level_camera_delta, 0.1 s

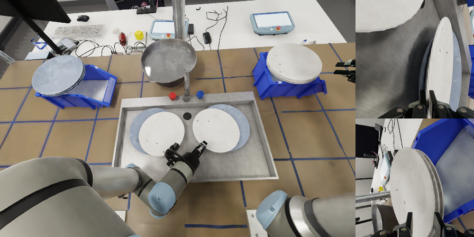R 621 469 414, -61 53 59, 40 85 -36, 31. L 82 631 154, 53 54 66, 40 -84 37, 7. Camera 687, -5 91 41, 100 6 0

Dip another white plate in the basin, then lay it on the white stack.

R500500500500500500499 L500483500505500495493
